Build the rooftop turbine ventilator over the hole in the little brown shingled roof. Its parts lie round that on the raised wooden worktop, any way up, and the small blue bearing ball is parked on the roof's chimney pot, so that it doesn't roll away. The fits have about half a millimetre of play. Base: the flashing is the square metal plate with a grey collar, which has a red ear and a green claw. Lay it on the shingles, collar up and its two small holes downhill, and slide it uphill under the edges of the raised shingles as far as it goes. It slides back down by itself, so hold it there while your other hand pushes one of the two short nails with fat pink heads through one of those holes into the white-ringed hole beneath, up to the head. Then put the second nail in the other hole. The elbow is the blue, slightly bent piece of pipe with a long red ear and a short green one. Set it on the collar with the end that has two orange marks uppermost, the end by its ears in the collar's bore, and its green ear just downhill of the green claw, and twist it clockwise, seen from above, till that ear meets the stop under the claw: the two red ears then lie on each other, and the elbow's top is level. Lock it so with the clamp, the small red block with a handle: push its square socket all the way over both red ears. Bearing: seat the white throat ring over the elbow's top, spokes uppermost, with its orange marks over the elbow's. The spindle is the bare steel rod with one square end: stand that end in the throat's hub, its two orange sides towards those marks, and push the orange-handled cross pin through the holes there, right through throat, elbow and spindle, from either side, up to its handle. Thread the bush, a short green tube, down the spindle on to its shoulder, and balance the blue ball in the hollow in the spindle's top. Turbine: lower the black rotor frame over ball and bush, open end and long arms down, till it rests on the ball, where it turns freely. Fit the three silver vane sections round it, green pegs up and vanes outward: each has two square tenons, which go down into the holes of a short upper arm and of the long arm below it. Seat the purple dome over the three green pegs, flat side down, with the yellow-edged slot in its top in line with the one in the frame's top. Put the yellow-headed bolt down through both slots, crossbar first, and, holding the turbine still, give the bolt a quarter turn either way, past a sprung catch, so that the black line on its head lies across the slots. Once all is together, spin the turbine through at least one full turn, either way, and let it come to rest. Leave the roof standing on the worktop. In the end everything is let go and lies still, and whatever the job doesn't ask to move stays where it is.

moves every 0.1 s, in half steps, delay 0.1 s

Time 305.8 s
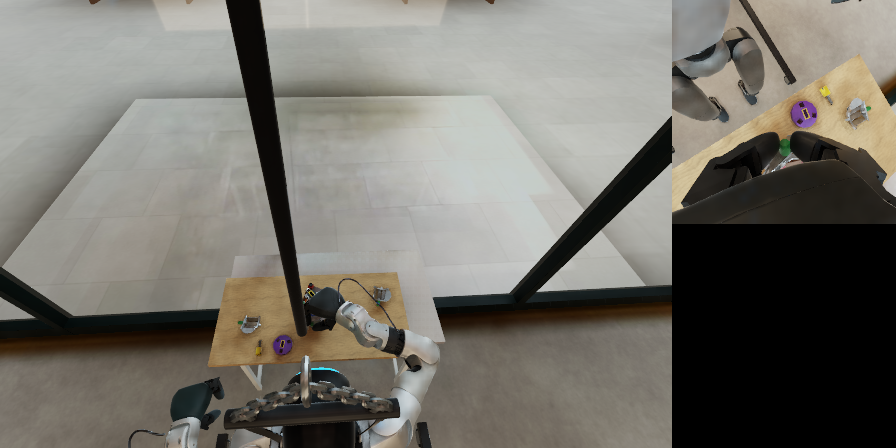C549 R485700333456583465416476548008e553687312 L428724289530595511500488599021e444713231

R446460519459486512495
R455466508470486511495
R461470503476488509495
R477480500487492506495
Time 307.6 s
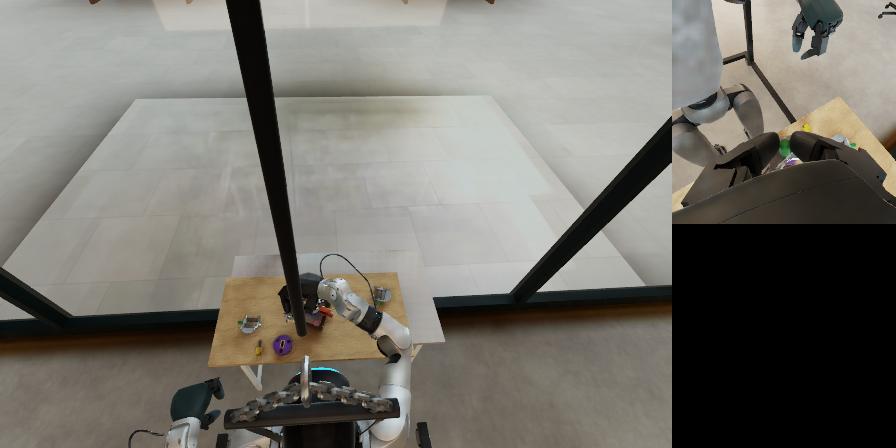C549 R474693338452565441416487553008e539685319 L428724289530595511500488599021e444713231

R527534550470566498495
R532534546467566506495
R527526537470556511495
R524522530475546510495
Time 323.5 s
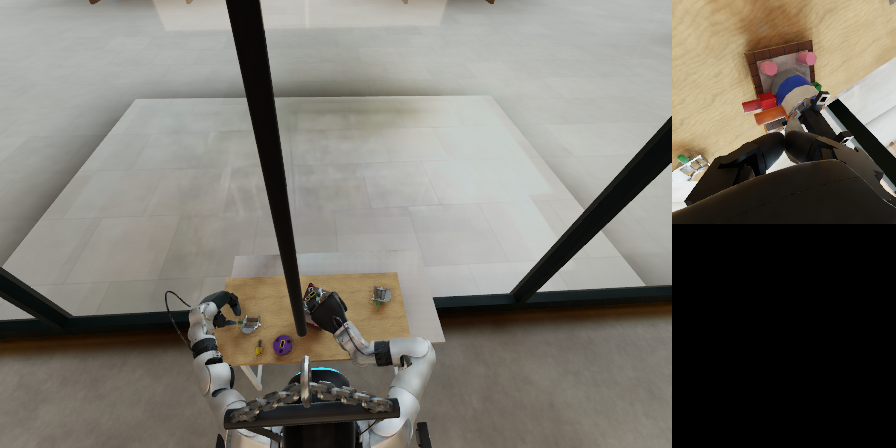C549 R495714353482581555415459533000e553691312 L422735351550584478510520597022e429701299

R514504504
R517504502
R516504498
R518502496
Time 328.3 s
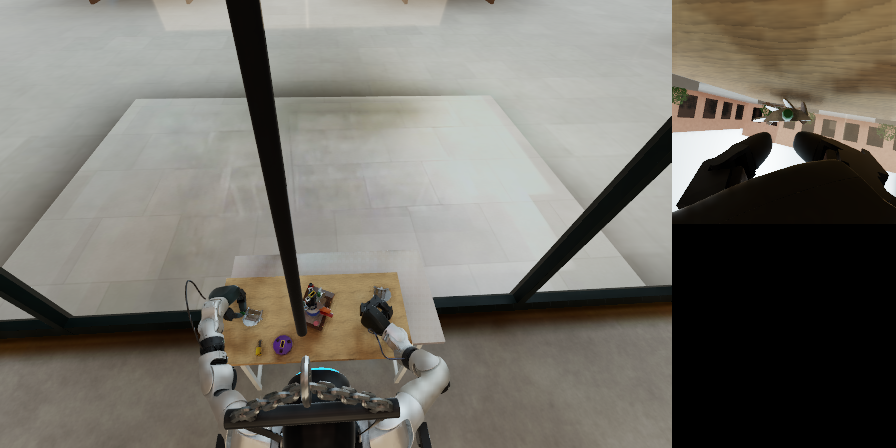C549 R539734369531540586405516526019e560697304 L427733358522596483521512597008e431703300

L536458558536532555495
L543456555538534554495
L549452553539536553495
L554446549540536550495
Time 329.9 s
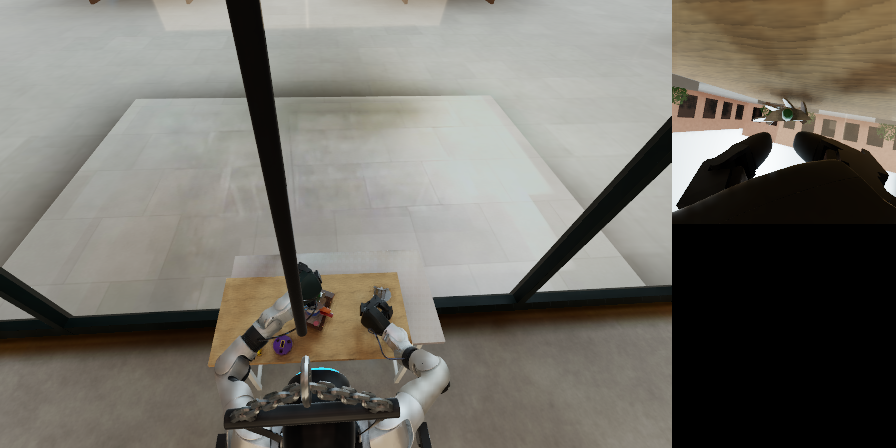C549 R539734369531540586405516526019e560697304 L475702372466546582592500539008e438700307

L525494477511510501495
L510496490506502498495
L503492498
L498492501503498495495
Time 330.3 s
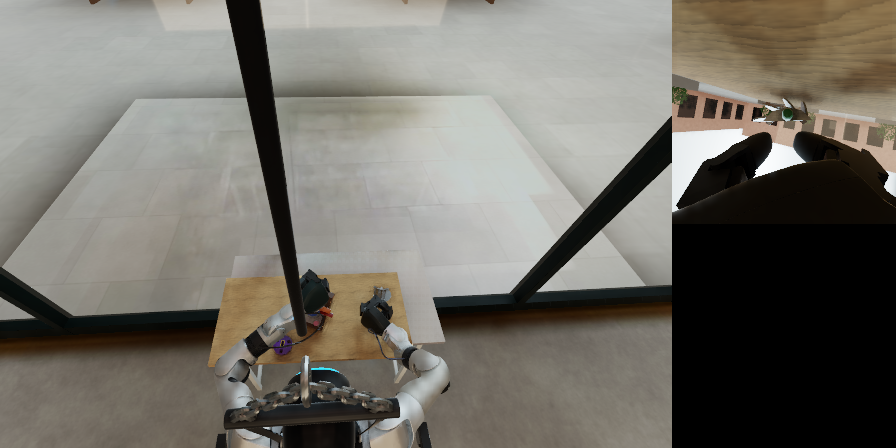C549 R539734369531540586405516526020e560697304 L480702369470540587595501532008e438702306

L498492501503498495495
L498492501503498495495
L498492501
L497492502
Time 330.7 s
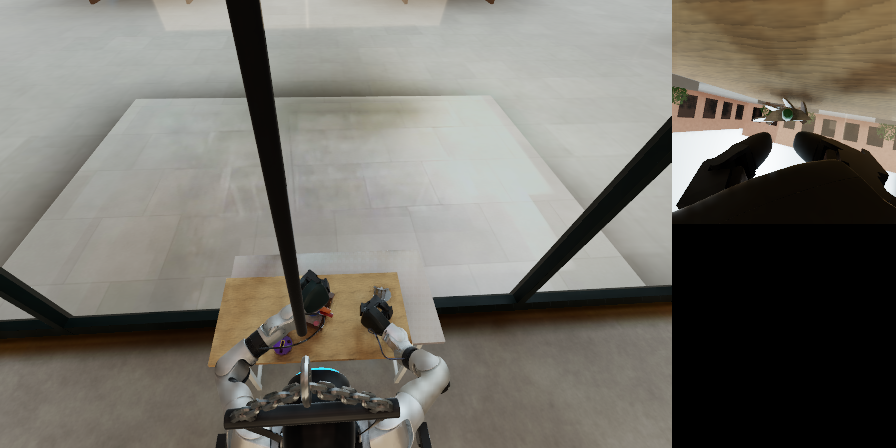C549 R539734369531540586405516526020e560697304 L481702369470539587595501532008e438702306

L498492501
L498496501
hold
hold
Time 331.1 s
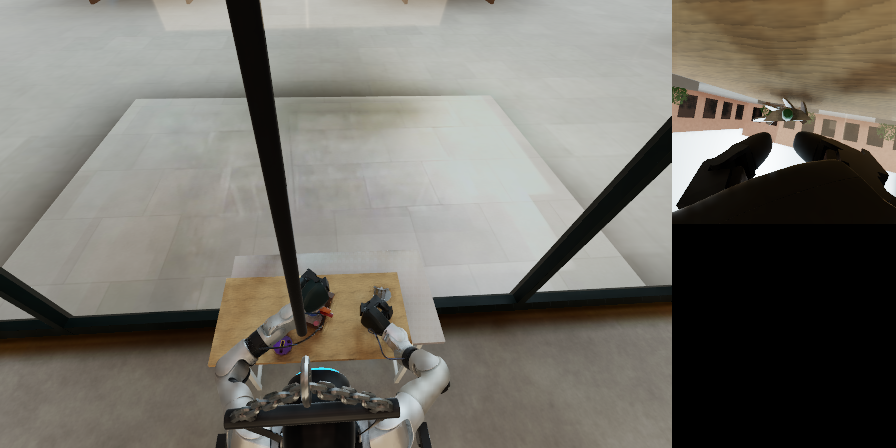C549 R539734369531540586405516526020e560697304 L480701369470539587594499533008e438702306

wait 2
L503502495
L504502489500502500495
L504500489
L506500488
L506502488502502499495
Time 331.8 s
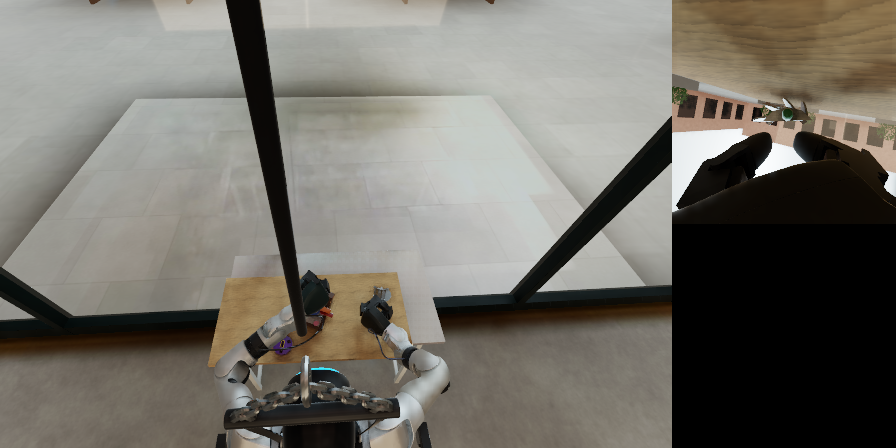C549 R539734369531540586405516526020e560697304 L481701367471539588595498532008e438703305

L504502489
L504502489e490488500
L504502486e490486500
L504502489
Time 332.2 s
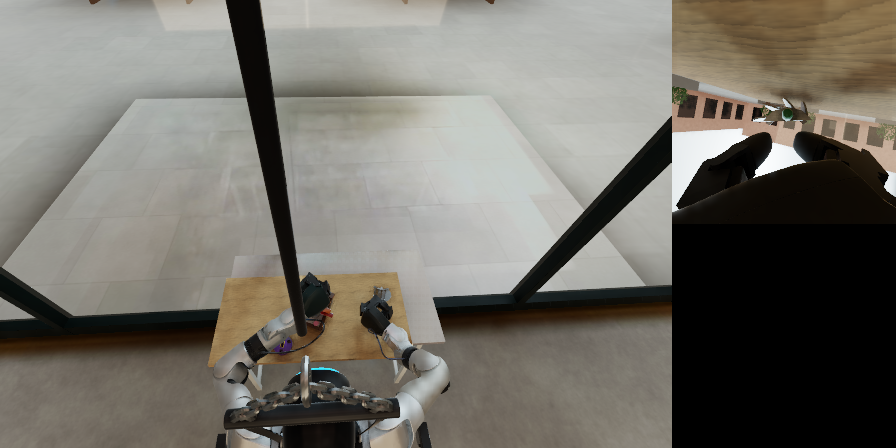C549 R539734369531540586405516526020e560697304 L481701366471537588595498532008e437702305

L507504492
L502502499
L502502499
hold
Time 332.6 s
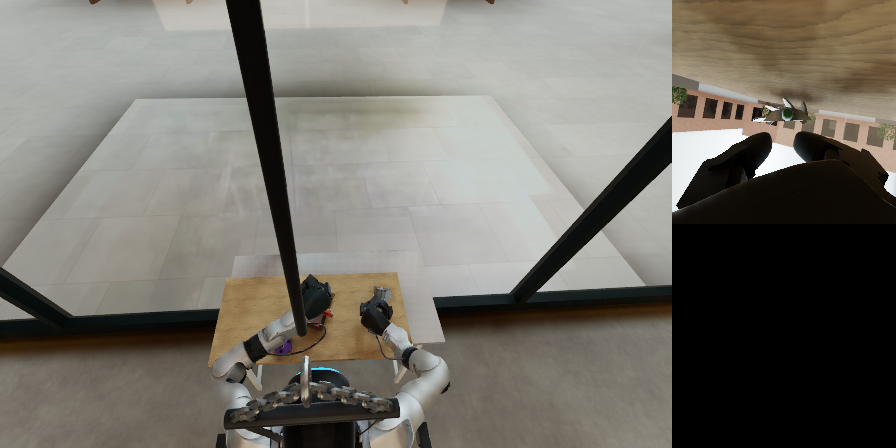C549 R539734369531540586405516526020e560697304 L482701365472538588595497531008e436702305

hold
hold
L500502500
L500504500
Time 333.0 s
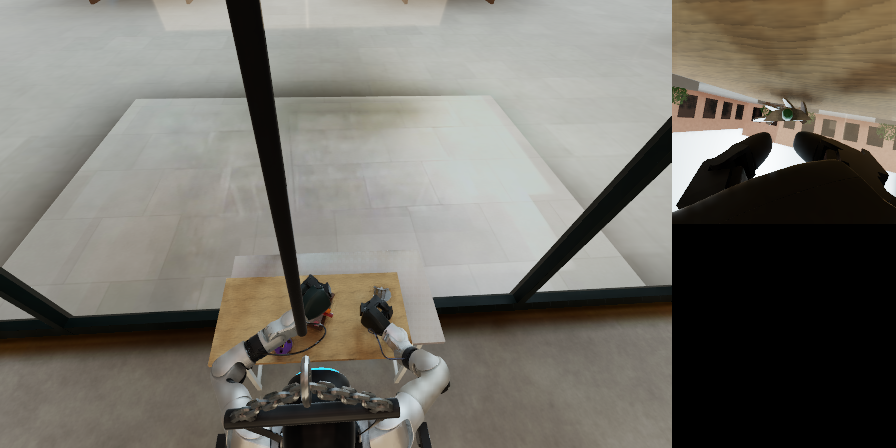C549 R539734369531540586405516526020e560697304 L482702365472538588595498531008e436701305

L500506500
L500508500
L500510500
L498512501
L498512501e496492501
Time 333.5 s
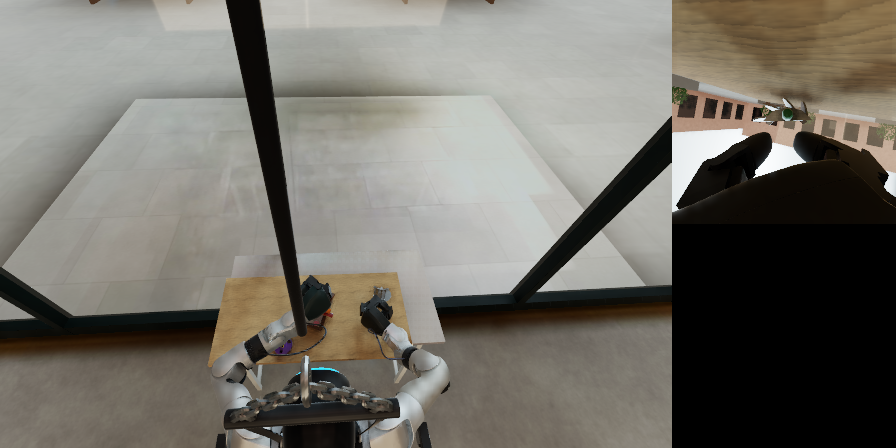C549 R539734369531540586405516526020e560697304 L482703364472539588595497531008e436701305

L498512501e496490501
L500512500
L500510500
L500506500
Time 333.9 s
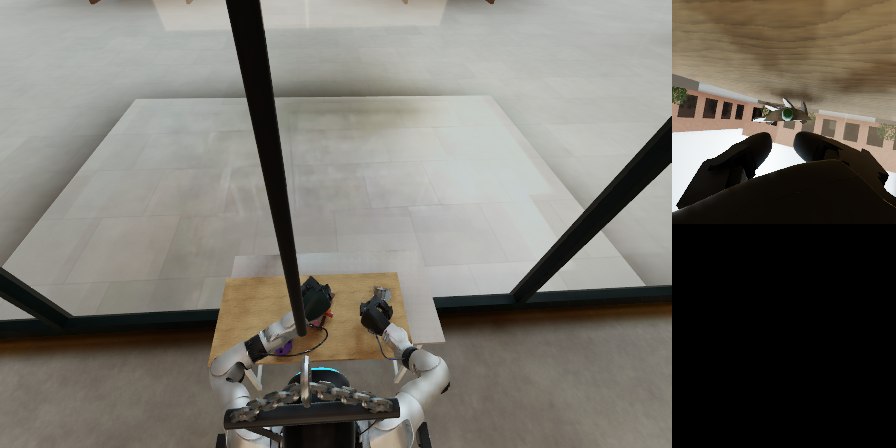C549 R539734369531540586405516526020e560697304 L482704364472538588595497531008e436701305

L498506501
L498504501
L498504501
L500504500
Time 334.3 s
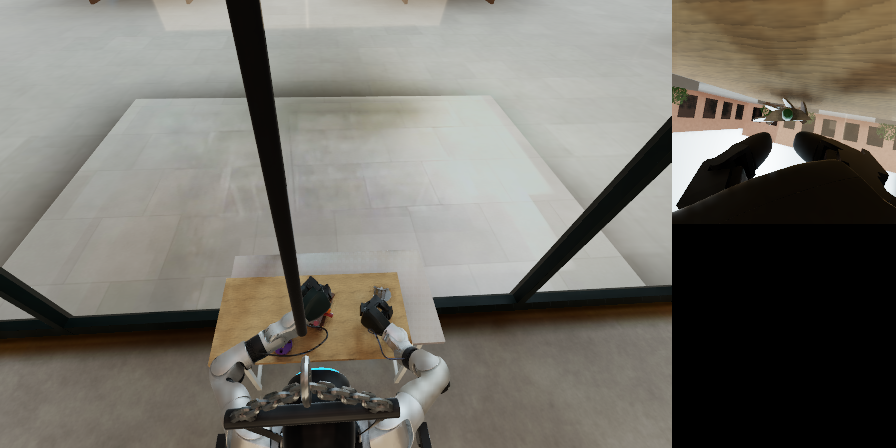C549 R539734369531540586405516526020e560697304 L482704365472538588595497531008e436701305

L500504500
L500504500
L500504500
L499504498
hold
hold
L500500500
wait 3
R501516502 L500500500500500500521
R501530502 L500500500500500500521
R503538500 L500500500500500500515
R510534503 L500496500502500499511
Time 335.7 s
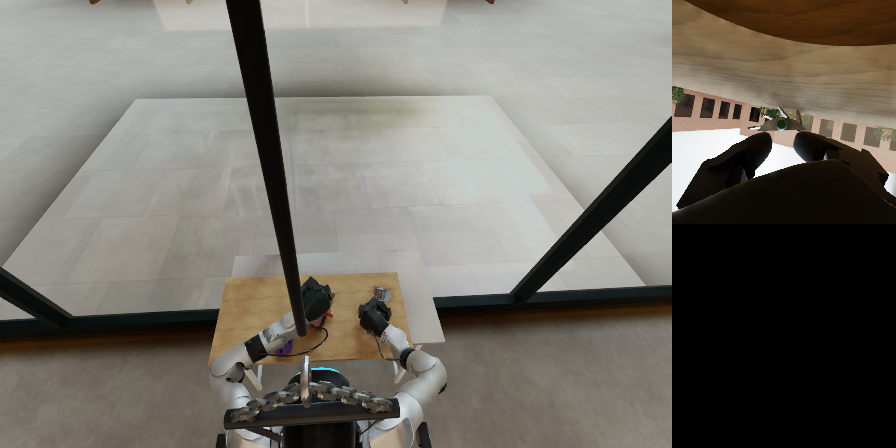C549 R538738369530540587405517525020e559700304 L482705364472538588595498531015e436701305

R510520503 L500494500503500498508
R507508502 L500494500503500498507
R507500499 L500486500502500499506
R504502499 L500480500500500500505
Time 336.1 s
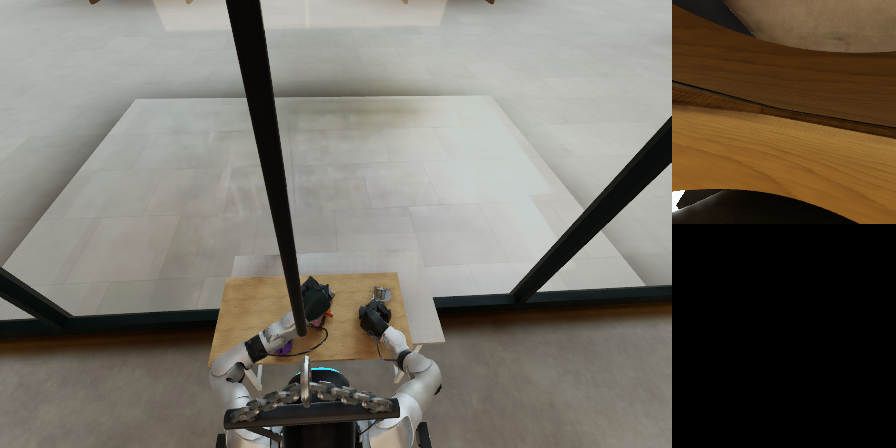C549 R539741369530539587405517526020e557703304 L482704365472538588595497531019e436700305

R504502499501500502478 L500470500500500500505
R504502499501500502478 L500464500502500499505
R504502499500502500488 L492464496500490487511
R502502499498500501495 L485470491497478474511e500496503
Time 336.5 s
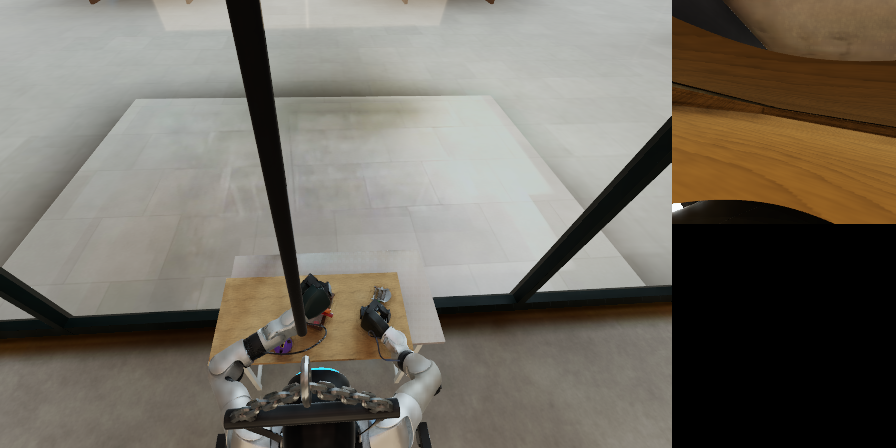C549 R539741369530539587405516526009e557703304 L481699364471539588594496533021e436699306

R499502498498500501495 L473480486492466458517
R500500500500500500495 L465496482489460450514
L459510477484458444518
L455512475481456444515
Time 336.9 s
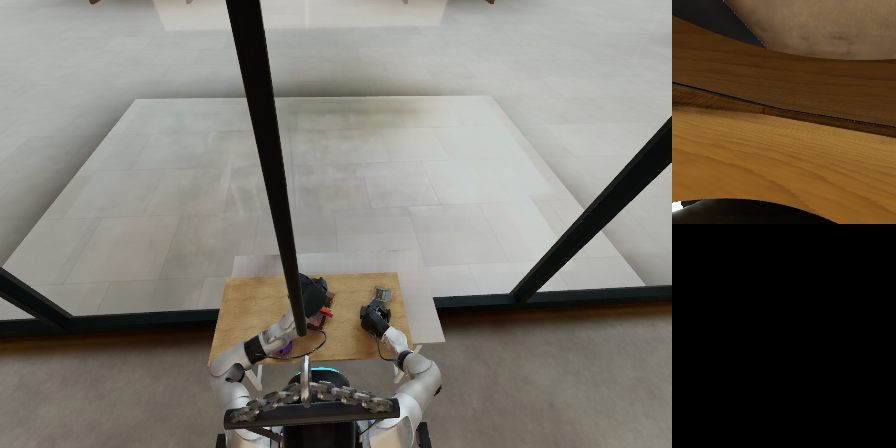C549 R539741369530539587405516526009e557703304 L476700361465554576581476554031e436702305

L455520472479458445519
L458528470478460446516
L461534464475460446520
L463538463473462447516
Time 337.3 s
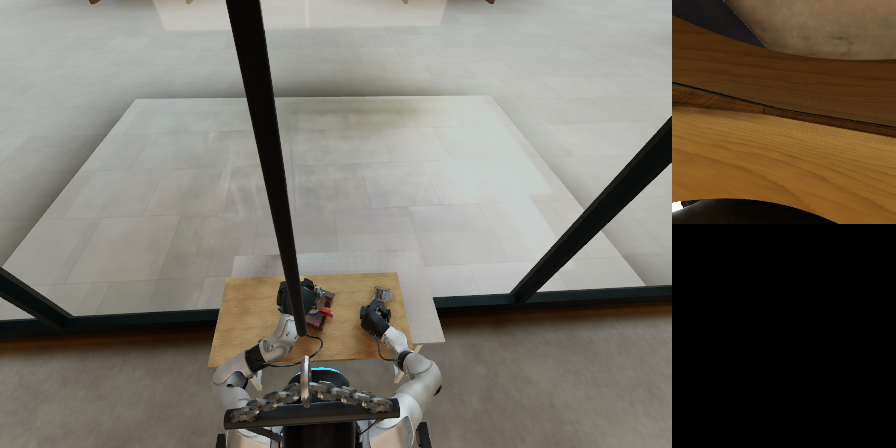C549 R539741369530539587405516526009e557703304 L470705356468574559557466575043e437708302

L468544459473462447520
L472548458471464447516
L480552455471466447520
L481552454471466447516
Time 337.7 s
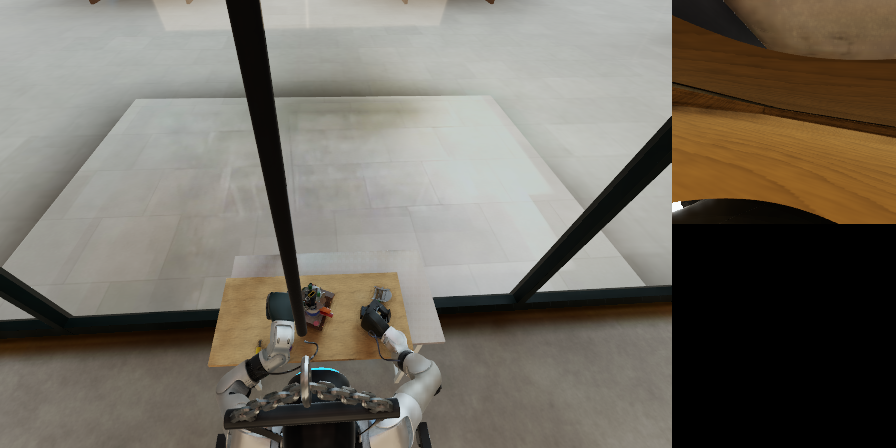C549 R539741369530539587405516526009e557703304 L464714349484592536527469591057e438714297

L489556450469468448512
L491558451469468448509
L496558453471470454507
L499556457476474460506
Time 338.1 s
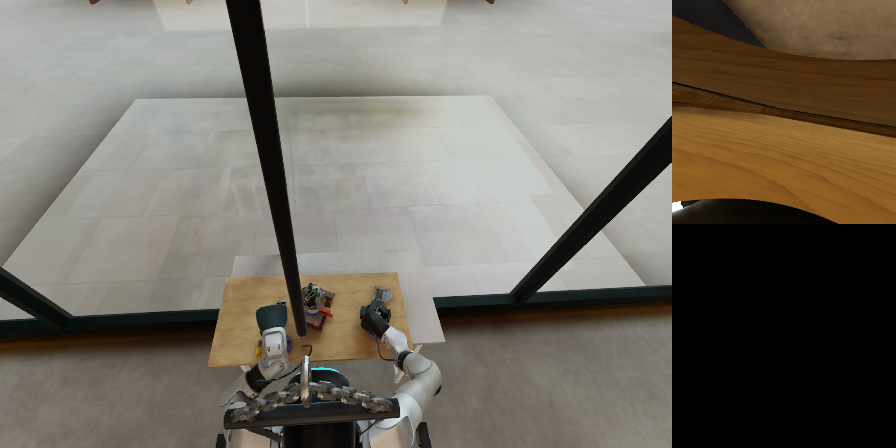C549 R539741369530539587405516526009e557703304 L462726339514598512496488599066e440720291

L501552469482480474505e504518473
L503550478486484483505e504514479
L506534488491492492505
L505520491495498497505
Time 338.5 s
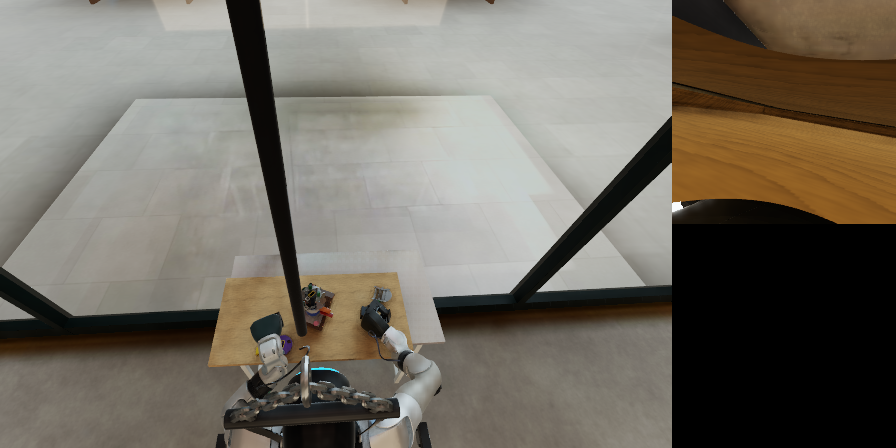C549 R539741369530539587405516526009e557703304 L462734335526596505483499599066e441723287

L505508496498502501505
L505506496500502503505
L505506496
L505504496
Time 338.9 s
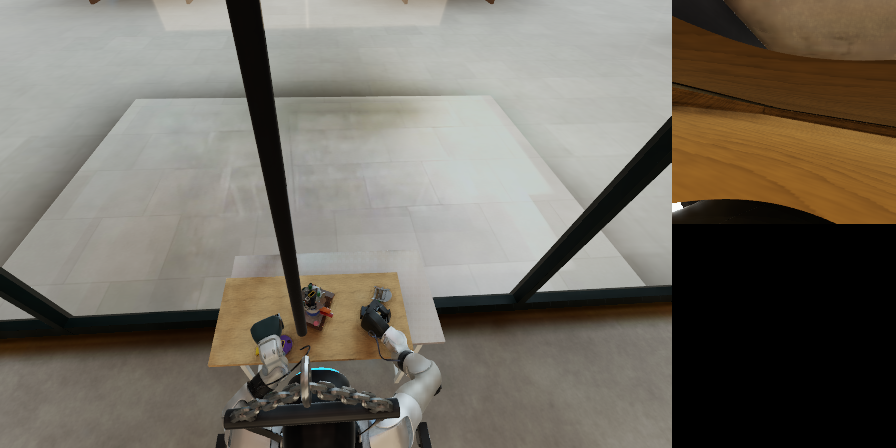C549 R539741369530539587405516526009e557703304 L463735334527596505483500599067e441724286

hold
hold
hold
hold
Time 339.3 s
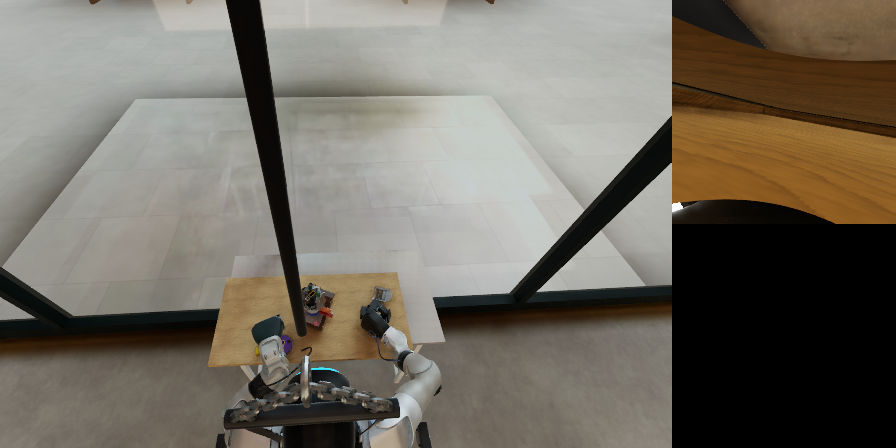C549 R539741369530539587405516526009e557703304 L463735334526596505484499599067e441724286

hold
R500488500
R500474500
R501440507498514517495
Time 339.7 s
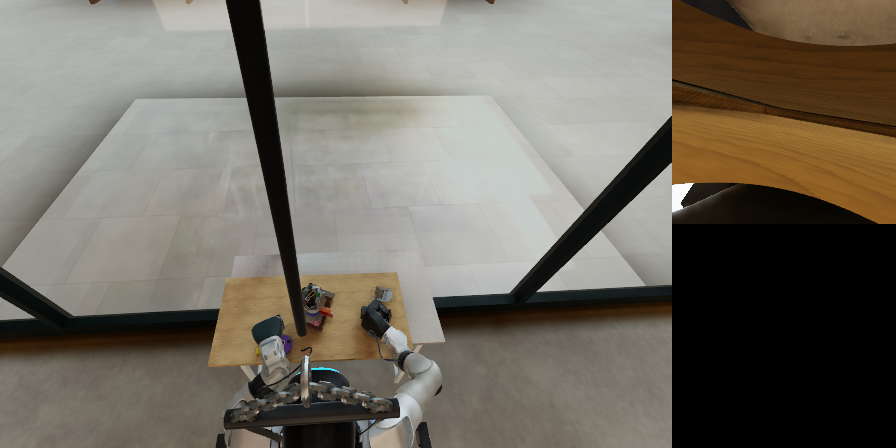C549 R540739369532539586405516527009e558701304 L463735334526596505484499599067e441724286

R502414512497528535495
R496396508491538550495
R490392503488540558495
R471388482480532559495
